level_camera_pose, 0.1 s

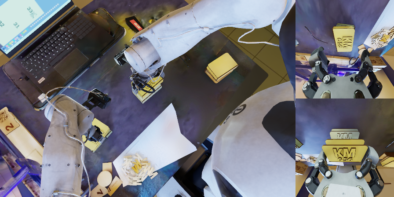R -4 875 325, 0 100 0, 75 0 67, 112. L -196 846 135, 0 100 0, 84 0 -54, 104. Camera 951, 0 96 29, 100 0 0
R499719331500600500575500567112 L451712284500600500584500446104

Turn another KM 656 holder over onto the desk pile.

R499719331500600500575500566072 L451711284500600500584500446105
